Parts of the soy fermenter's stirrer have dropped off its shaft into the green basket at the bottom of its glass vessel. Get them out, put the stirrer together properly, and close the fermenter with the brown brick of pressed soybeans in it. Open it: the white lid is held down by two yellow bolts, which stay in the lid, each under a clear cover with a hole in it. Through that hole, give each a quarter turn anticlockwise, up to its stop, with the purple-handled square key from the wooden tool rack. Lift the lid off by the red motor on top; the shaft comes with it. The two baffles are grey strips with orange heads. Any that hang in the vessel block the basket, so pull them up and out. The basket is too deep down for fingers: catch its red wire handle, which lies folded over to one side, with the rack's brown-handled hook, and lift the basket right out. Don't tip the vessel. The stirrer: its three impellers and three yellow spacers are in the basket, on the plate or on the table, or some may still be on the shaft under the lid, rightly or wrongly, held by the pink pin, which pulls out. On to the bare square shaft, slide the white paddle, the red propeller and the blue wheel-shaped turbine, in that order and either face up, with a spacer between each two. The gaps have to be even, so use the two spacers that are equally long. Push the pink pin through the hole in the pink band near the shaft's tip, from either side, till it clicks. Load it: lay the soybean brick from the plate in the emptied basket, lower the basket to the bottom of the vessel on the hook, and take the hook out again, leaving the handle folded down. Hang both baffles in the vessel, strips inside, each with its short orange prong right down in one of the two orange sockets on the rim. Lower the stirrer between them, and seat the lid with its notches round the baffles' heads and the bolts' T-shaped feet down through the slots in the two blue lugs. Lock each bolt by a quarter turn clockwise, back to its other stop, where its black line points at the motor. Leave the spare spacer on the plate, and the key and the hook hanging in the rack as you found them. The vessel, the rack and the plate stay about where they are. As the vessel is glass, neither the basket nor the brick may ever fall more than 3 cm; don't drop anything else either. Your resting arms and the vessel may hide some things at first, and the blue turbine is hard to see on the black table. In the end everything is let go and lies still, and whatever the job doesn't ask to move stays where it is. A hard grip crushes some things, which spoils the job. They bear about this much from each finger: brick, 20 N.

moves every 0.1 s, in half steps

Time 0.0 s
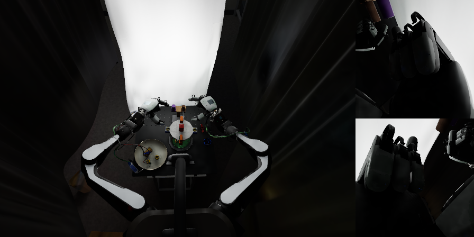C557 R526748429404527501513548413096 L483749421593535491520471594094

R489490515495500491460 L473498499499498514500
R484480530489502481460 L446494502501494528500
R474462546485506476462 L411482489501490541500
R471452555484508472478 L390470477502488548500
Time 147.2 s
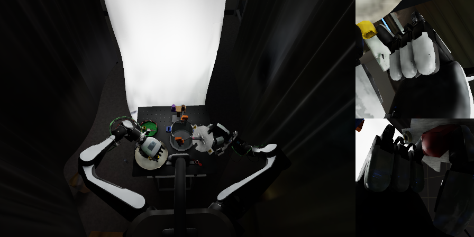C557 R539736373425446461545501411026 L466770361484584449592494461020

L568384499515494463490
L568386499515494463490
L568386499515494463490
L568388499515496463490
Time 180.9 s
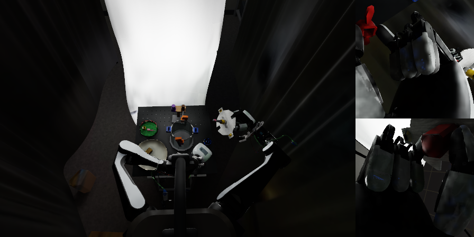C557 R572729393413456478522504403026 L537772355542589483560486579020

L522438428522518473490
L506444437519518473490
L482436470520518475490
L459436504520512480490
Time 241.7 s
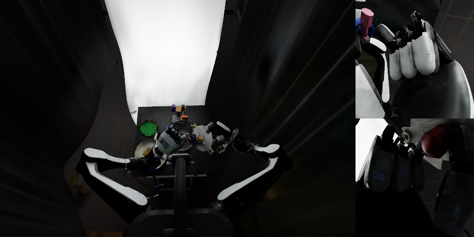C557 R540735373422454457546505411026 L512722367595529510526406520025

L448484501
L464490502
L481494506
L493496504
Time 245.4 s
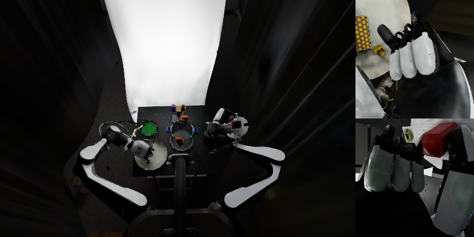C557 R583739395558581497494501400026 L459775378510599514579501438033

R519480525517542562490
R520482523516542561490
R520482523516544561490
R520484520512536550490
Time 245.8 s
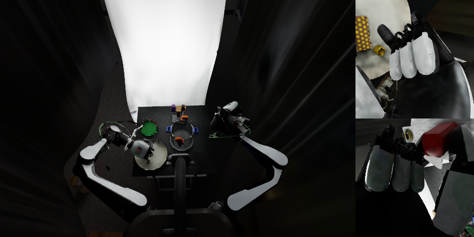C557 R585738398518598493465500406026 L459775378510599514579501438033

R519486518510528539490
R513490512507516520490
R508492509505504506490
R504494507
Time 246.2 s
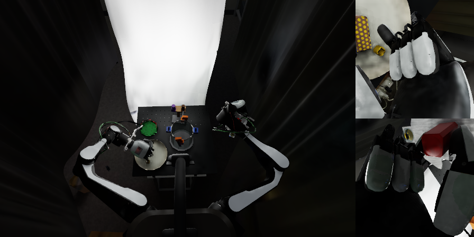C557 R587737399504600494455497411026 L459775378510599514579501438033

R502496506
R502496506
R501496507
R501496504
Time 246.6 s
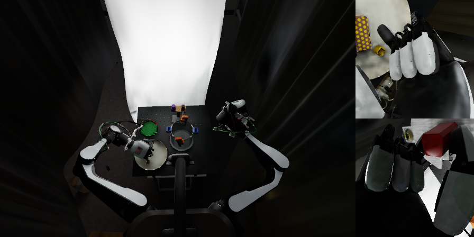C557 R587736399504600495456497410026 L459775378510599514579501438033

R501498502
R501498502
hold
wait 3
L498524489502502499494
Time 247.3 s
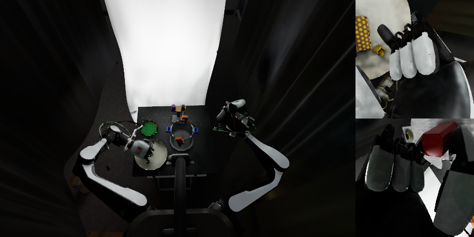C557 R588736399504600496456498410026 L459775378511598515579500439033

L496546477503502500494
L493560477500502506500
L497556484
L503532492
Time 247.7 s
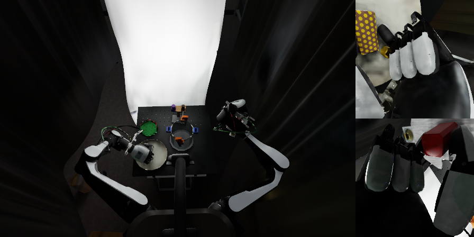C557 R588736399504600496456498410026 L458784375510598516578502438033

L502516496
L500506497
hold
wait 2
L500504500500500500495
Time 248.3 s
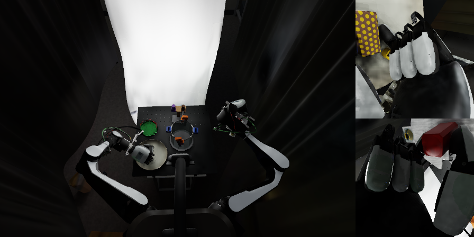C557 R588736399504600496456498410026 L459785375510598516578502438032

L500508500500500500495
L500506500498500501489
L500504500498500501489
L500502500500500500489
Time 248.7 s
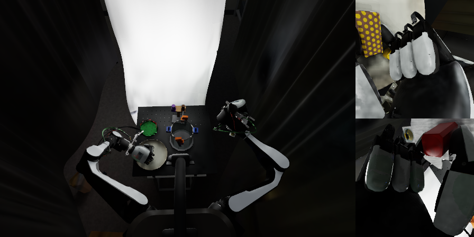C557 R588736399504600496456498410026 L459786375510598515578502438026

L502502499500500500489
L502500499500500500495
L500474500500500500495
L500448500500500500495
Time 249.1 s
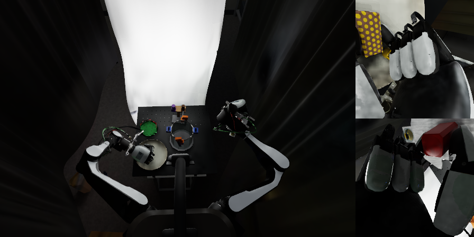C557 R588736399504600496456498410026 L459785375509599514578502438026

L499428514502496499505
L493416532503490497500
L490432567505478496500
L489448597507468496500
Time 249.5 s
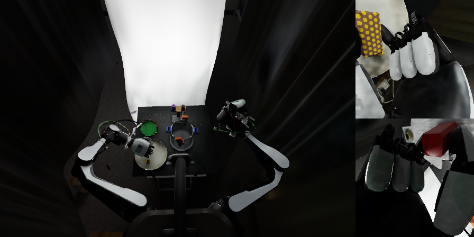C557 R588736399504600496456498410026 L458772382508599514584501446026

L486462621507460496500
L491464633507458496500
L494470622506462498500
L499472609506466498500
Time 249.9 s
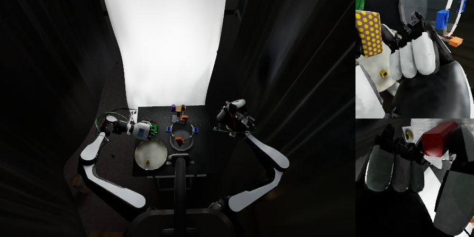C557 R588736399504600496456498410026 L454766405504598518596501472026

L503494580505476496500
L506514559505484496500
L505544527500494500500
L507564508
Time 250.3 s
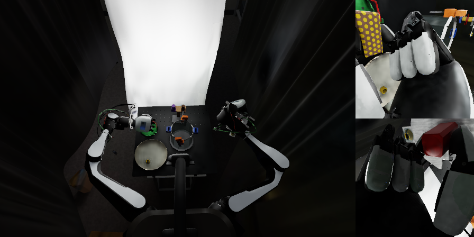C557 R588736399504600496456498410026 L454769416504597522598500482026

L506548498
L506524495
L506506498
L503498500
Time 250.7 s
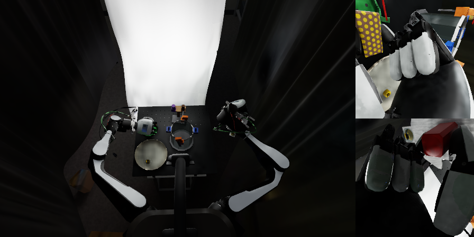C557 R588736399504600496456498410026 L456774415504598520598500481026

hold
hold
L501518504501498502500
L502540509503496503500
L501554504501496504500
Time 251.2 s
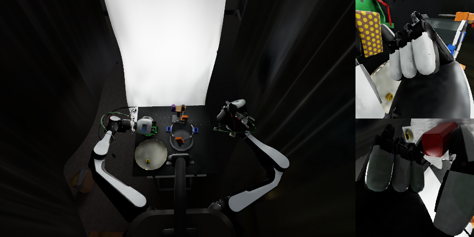C557 R588736399504600496456498410026 L454776417503597523599501483026

L507558496
L510546494
L507536496
L506520498
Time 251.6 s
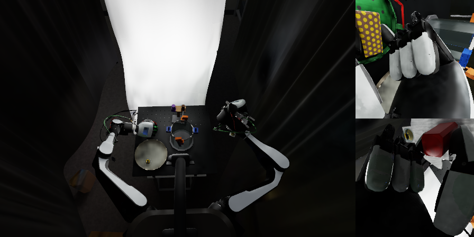C557 R588736399504600496456498410026 L455784417501597522599502484026

L506510498
L503504497
hold
hold
hold
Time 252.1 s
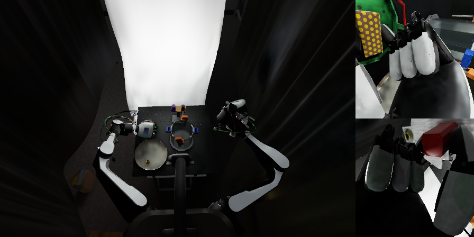C557 R588736399504600496456498410026 L455785416502598522599502483026

L502500499500500500514
L502500499500500500512
L500500500500500500506
hold
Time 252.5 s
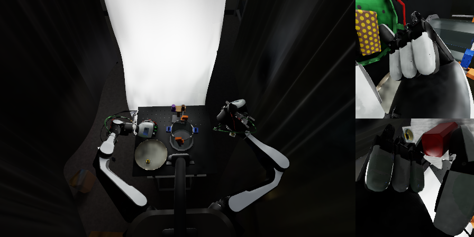C557 R588736399504600496456498410026 L455785416502598522599502483028

hold
hold
L500482500
L500462500
L501446502
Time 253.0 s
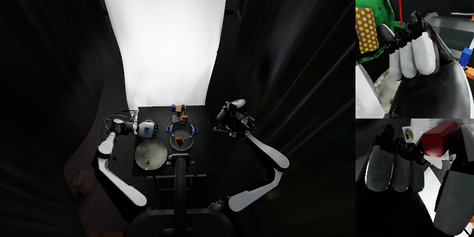C557 R588736399504600496456498410026 L456782416501598521598503482028

L495436504
L491438505
L493442504
L494462505
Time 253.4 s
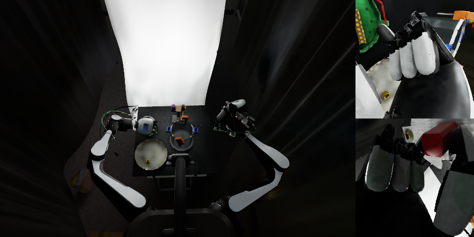C557 R588736399504600496456498410026 L456772416502598521599502483028

L495482504
L496496501
hold
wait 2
L512478505497496500509
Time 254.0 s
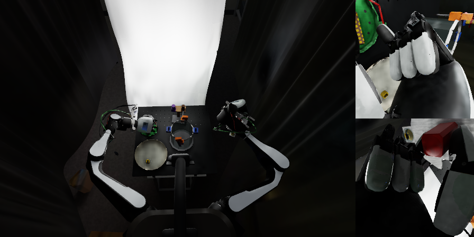C557 R588736399504600496456498410026 L455771416501598521599503484029

L525458510496494501509
L544428520499490496508
L554414525500488494506
L559402528500488494505
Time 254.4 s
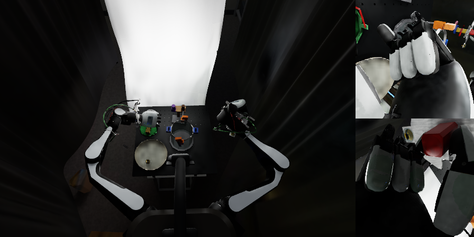C557 R588736399504600496456498410026 L462759419499599516600503491032

L566394530499488496505
L573388532500488494505
L580386534500488494500
L597402535498486494500
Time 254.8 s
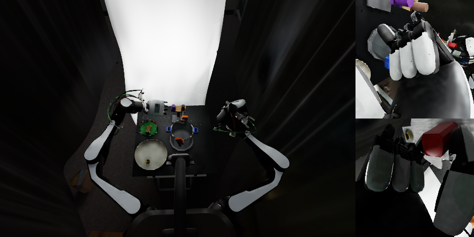C557 R588736399504600496456498410026 L472741424498599510600502505033

L609416540498484494500
L625456543496484495500
L634488545493482495500
L627518543493482498500
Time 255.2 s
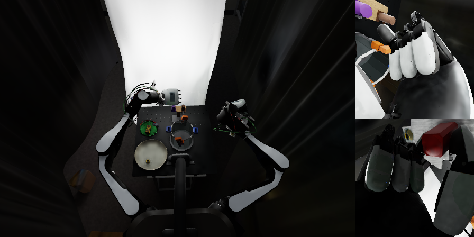C557 R588736399504600496456498410026 L491734433500600505598499520033

L623536539492484499500
L604536529493488501500
L589532523496490501500
L559516510
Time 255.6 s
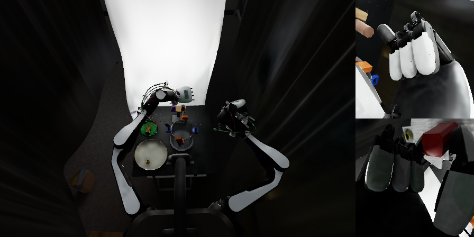C557 R588736399504600496456498410026 L508740438500600501596499529033

L531508502
L513502499
hold
hold
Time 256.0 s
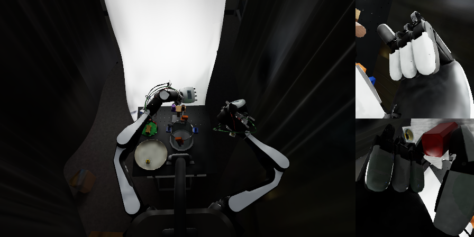C557 R588736399504600496456498410026 L510740439500600500596500529033

hold
hold
L503518495
L505538488
L504548486498502501500
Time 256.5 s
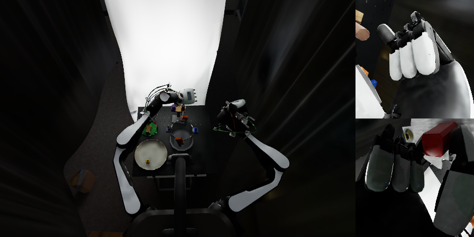C557 R588736399504600496456498410026 L511744438500600501595499530033

L504548489
L500538494
L499534498
L502520499
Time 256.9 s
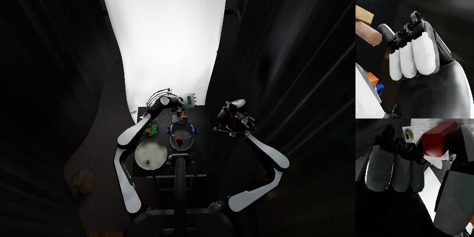C557 R588736399504600496456498410026 L511752437500600500596500529033

L502508499
hold
hold
hold
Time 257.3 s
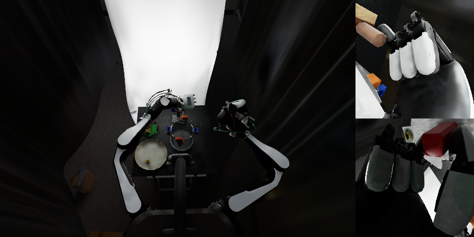C557 R588736399504600496456498410026 L510753437499600500596501529033

L500498500500502500464
L500498500500502500464
L500500500500500500479
L500500500500500500487
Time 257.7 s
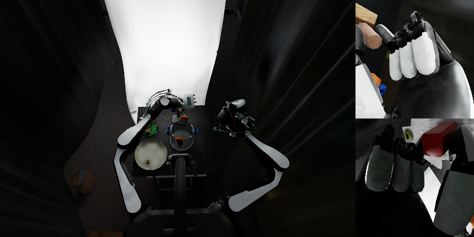C557 R588736399504600496456498410026 L510753437500600500596501529017

L500500500500500500487
L500500500500500500487
L502492493
L502482487
L502474477
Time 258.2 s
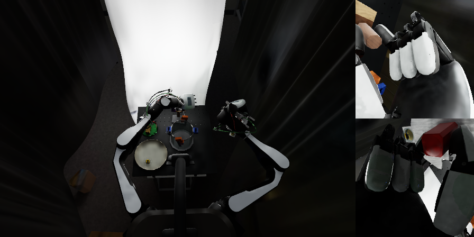C557 R588736399504600496456498410026 L511752436498600499596502529017

L499472469
L498458464
L495446467
L496418480
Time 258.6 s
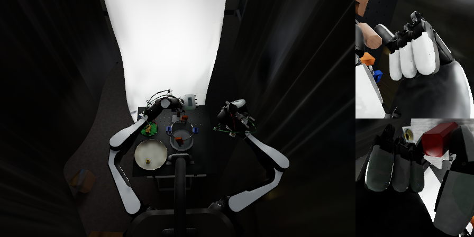C557 R588736399504600496456498410026 L511743429499600498596502529017

L496400490
L497390497
L497392497
L489418494508498491490
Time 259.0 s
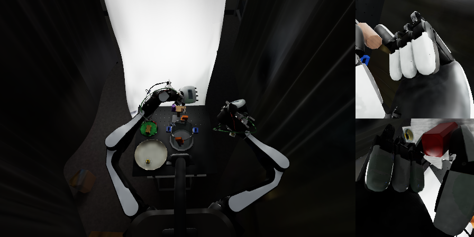C557 R588736399504600496456498410026 L510724428500600500596500529017

L481442493512496484490
L458462489517492474490
L436476487521490466490
L410480485521478460490
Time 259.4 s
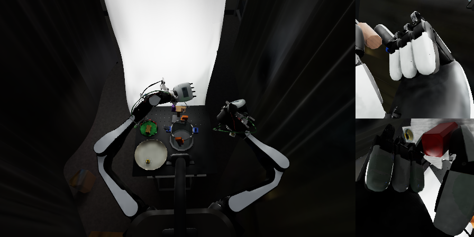C557 R588736399504600496456498410026 L507715425520597514592476530017

L391486484520468462490
L383492485517458467490
L382498483509450471490
L388512486503448482490
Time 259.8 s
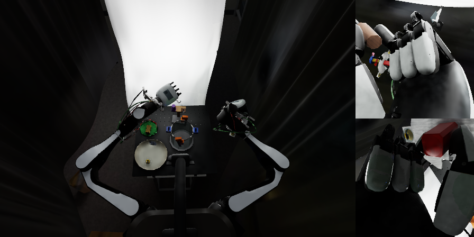C557 R588736399504600496456498410026 L491712423535589530576455546017

L396524490497450487490
L407540496487448498490
L413550501480444504490
L422564504467444510490
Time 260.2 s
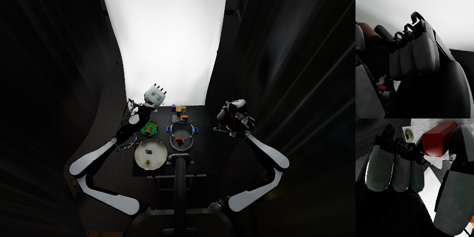C557 R588736399504600496456498410026 L469720422523592533549460577017

L430566508460446518490
L450558509456452520490
L456550514455458521490
L479542513465472515490
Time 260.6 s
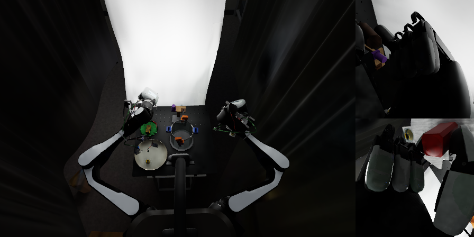C557 R588736399504600496456498410026 L456733423503600507524493597017

L495538512478482508490
L504550507490492504490
L507564502
L503546500
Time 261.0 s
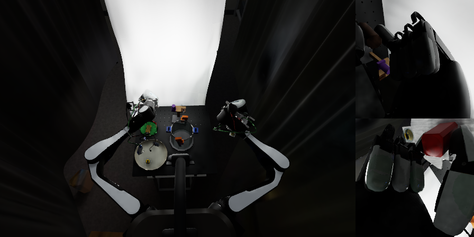C557 R588736399504600496456498410026 L456742424501600500518500598017

L500518500
hold
hold
hold
L502510506486502502490
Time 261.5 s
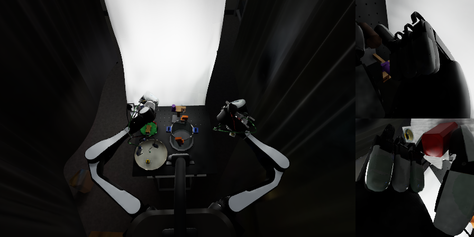C557 R588736399504600496456498410026 L455745424499600497519503598017

L504520510471504504490
L507524515477500501490
L510526515487500501490
L509530511493502501490
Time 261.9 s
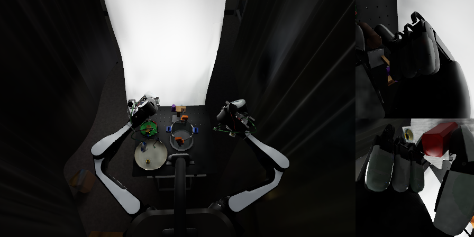C557 R588736399504600496456498410026 L456749426498599484521516597017

L508534506
L505522512
L504510517
L507502523
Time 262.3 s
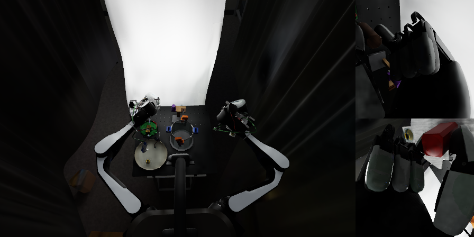C557 R588736399504600496456498410026 L456753428498598483520517596017

L510500523
L509492513
L508482506
L503470497
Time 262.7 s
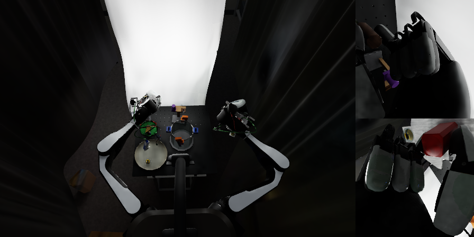C557 R588736399504600496456498410026 L457751430497599483521517596017

L501462492
L496458483
L496456477
L491462468
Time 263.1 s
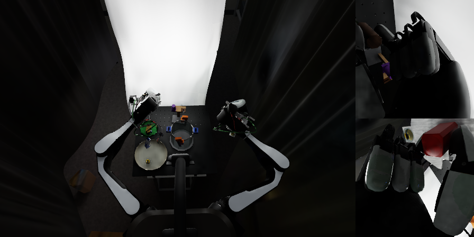C557 R588736399504600496456498410026 L457743427497598483521518596017

L487466461
L487474458
L486478459
L488476474
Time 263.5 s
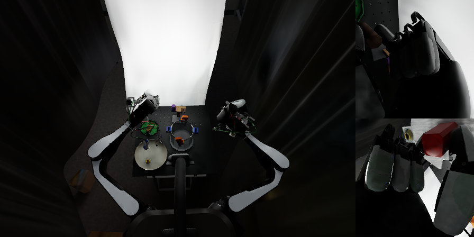C557 R588736399504600496456498410026 L456739420497598482521518596017

L491470489
L496478498
L500490500
hold
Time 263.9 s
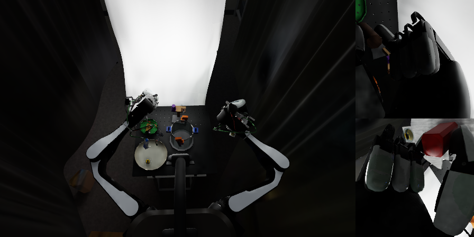C557 R588736399504600496456498410026 L455735419498598482521518596017

hold
hold
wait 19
L501474502
L500448500
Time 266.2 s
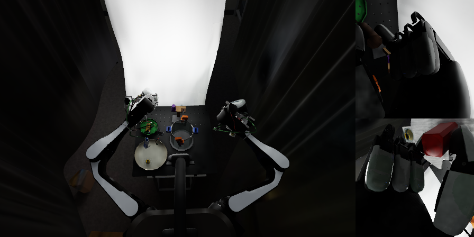C557 R588736399504600496456498410026 L455732419497598482521518596017

L510424499502506499490
L520414499502516499490
L533404498502528496490
L539398496502534496490
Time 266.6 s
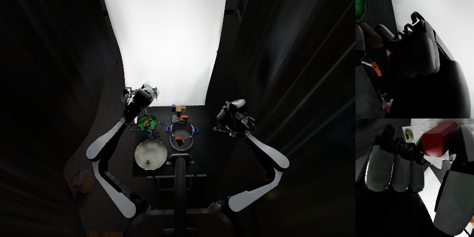C557 R588736399504600496456498410026 L457716418494598482535519592017

L540394494502536496490
L543394495503536497490
L549396492503534497490
L553400488500534497490
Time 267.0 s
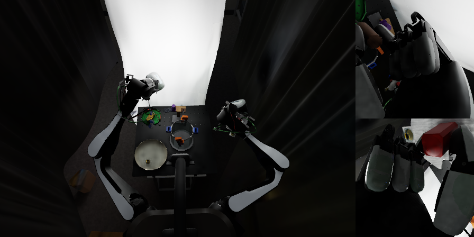C557 R588736399504600496456498410026 L463700416491598484555518582017

L570412479500530497490
L583424473502524499490
L599448465503518500490
L609464458503514500490
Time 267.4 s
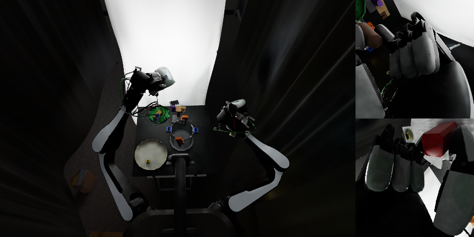C557 R588736399504600496456498410026 L478686411491598485567517572017

L612480456503510503490
L611490454503508503490
L608496454501506504490
L607496455501506504490
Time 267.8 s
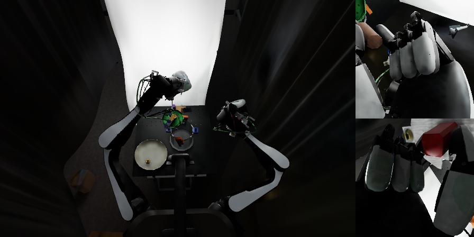C557 R588736399504600496456498410026 L494684404491598485568517571017

L589502462503506503490
L573510468503506503490
L544530483
L522544492
